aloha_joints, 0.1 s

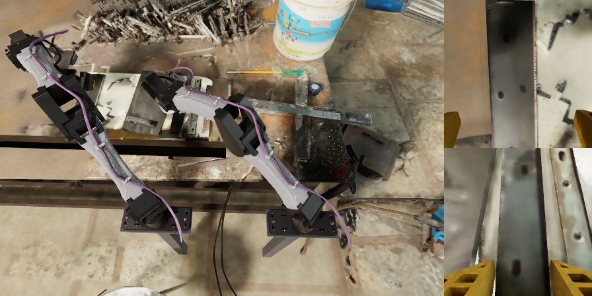R joints 52 148 125 -42 33 49, 429 185 7, 65 -5 -75, -7 -100 0, 41. L joints 43 134 127 -66 17 40, 415 537 95, 40 -2 -92, 0 -100 3, 92. Camera -197 25 803, 48 0 -88, 3 -100 1
[0.742, 2.338, 2.219, -1.157, 0.288, 0.693, 0.99, 0.909, 2.580, 2.184, -0.731, 0.580, 0.847, 0.44]

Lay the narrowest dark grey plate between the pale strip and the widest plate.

[0.742, 2.338, 2.219, -1.157, 0.288, 0.693, 1.00, 0.905, 2.588, 2.178, -0.748, 0.553, 0.845, 0.60]
